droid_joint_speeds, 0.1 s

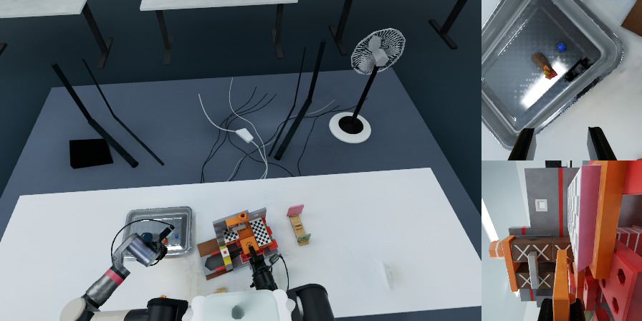R joints 6 -8 27 -95 -20 -27 -24, 311 -74 121, 96 28 -1, -1 0 -100, 10. L joints -16 76 -7 -123 54 71 93, 346 344 169, 35 0 -94, -66 -71 -25, 46. Camera -96 -14 1426, 57 -3 -82, -8 -100 -2

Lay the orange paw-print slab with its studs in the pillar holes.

[0.01, 0.01, 0.00, 0.00, 0.00, 0.01, 0.00, 1.00, 0.00, 0.00, 0.00, 0.00, 0.00, 0.00, 0.00, 0.04]
